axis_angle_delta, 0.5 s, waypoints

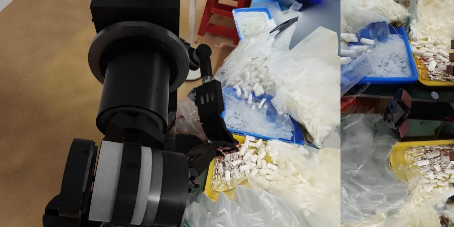R 253 -183 85, -6 37 -93, 98 21 2, 117, tips -37 84 167, 57 208 225, 65 238 202, 64 257 170. L 322 102 83, -24 -28 -93, -72 69 -2, 117, tips -34 -91 164, 45 -215 210, 49 -244 186, 48 -262 153. Base. Camera 128 -631 1154, -2 58 -82, 100 3 0

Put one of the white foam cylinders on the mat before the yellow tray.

right position: -6.2 -5.2 -1.0; rotation: -0.04 -0.74 -0.67 6.8; thumb: 0.0 0.0 0.0; index: 0.1 0.0 0.0; middle: -0.1 0.0 0.0; ring: 0.0 0.0 0.0
left position: -4.5 -5.9 -0.3; rotation: 0.09 -0.97 -0.23 7.7; gripper: 11.6; thumb: -0.1 0.0 0.0; index: 0.0 0.0 0.0; middle: 0.0 0.0 0.0; ring: 0.0 0.0 0.0
base: 0.0 0.0 0.1
